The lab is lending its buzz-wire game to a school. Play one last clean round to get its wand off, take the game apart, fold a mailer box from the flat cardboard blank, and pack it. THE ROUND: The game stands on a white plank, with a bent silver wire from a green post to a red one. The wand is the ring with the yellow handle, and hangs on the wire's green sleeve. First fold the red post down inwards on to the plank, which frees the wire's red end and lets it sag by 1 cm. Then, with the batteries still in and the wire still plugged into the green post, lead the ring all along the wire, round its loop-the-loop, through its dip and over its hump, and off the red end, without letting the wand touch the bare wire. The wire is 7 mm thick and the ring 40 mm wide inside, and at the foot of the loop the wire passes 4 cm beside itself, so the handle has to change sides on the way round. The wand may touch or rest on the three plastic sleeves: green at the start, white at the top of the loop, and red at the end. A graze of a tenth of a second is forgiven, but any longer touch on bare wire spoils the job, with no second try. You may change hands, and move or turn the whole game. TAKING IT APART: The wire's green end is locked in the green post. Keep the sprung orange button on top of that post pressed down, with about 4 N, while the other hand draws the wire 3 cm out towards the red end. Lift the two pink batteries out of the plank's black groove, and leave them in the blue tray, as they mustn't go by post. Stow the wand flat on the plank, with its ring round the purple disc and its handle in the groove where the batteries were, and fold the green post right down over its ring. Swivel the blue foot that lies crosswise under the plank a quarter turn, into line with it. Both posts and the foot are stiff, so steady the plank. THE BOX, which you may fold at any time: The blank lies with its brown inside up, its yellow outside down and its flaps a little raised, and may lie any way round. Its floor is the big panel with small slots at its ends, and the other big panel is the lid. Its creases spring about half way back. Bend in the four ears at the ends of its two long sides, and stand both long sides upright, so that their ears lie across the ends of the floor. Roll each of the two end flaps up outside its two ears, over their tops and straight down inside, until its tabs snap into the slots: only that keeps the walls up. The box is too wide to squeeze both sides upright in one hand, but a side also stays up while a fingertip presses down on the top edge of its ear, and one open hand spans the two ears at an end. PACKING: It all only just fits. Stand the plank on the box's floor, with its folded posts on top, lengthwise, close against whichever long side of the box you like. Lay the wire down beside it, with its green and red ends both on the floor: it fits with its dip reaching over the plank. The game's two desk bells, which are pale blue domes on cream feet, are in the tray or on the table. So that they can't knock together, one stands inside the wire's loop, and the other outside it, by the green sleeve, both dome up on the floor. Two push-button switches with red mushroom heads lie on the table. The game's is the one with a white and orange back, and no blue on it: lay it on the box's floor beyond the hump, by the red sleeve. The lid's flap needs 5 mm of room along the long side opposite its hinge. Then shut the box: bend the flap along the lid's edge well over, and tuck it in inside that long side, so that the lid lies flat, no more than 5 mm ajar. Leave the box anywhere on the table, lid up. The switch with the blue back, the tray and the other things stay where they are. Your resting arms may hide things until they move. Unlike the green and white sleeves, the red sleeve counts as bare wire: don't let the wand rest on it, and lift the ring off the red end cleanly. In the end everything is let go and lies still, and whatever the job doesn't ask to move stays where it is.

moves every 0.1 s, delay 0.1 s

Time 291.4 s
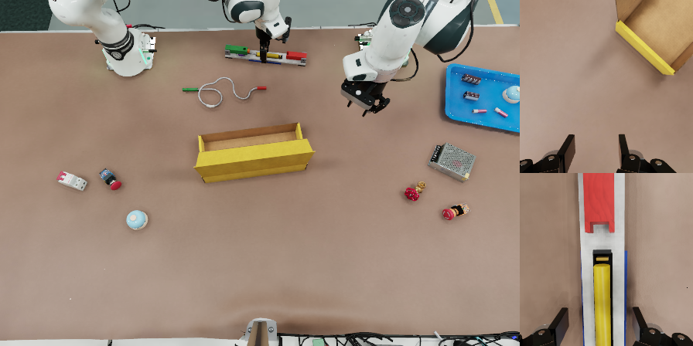C569 R503758478499600504485503401071e418615451 L573705381500600499424501565050e634590473

R500502496496500499500
R501502496496500499500
R500502496496500499500
R500502497496501499500
hold
hold
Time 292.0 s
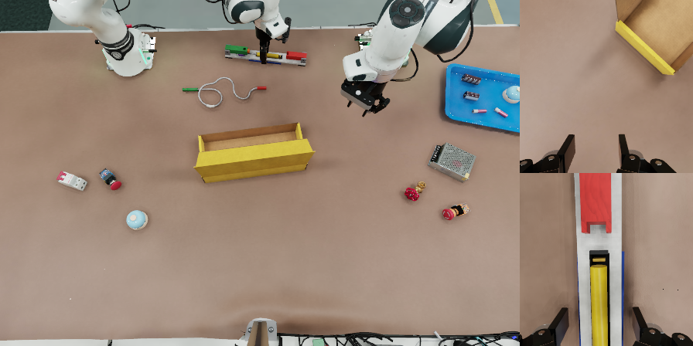C569 R503759478500600500485500401071e418615452 L573706381500600499424501565050e634590472

hold
R500498498
R500498498
R500498498
R500498499
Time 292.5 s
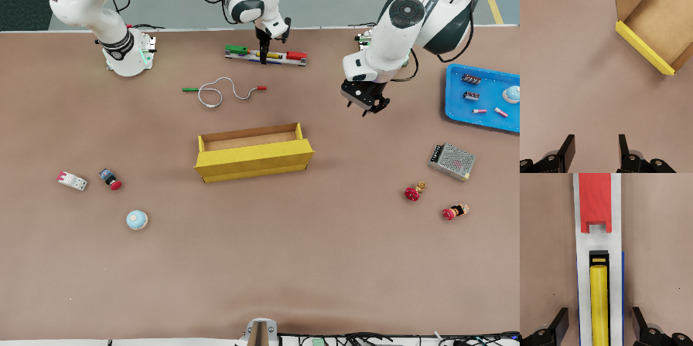C569 R503759478500600500484500401071e419615452 L573706381500600499424501565050e634590472

R500498499
R500498499
R499498499
R499498499
R499498499
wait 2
R498500500
R498500500
R498500500
R498500500
R498501500500500501460
R498502500500500501460
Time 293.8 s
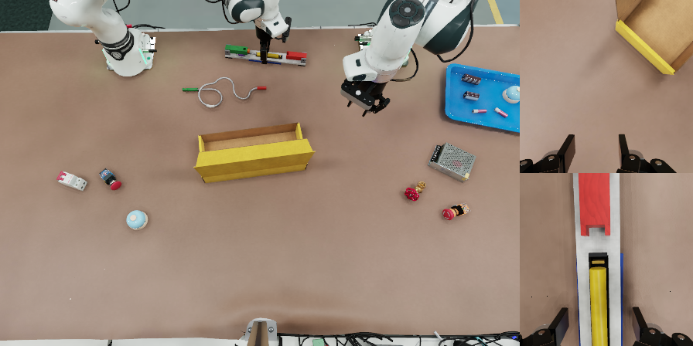C569 R504759477501600499484499401070e418615452 L574706381500600499424501565050e634590472

R498502500500500501460
R498502500501500501460
R499502500501500501460
R499502500501500501460
R499502501501500501460
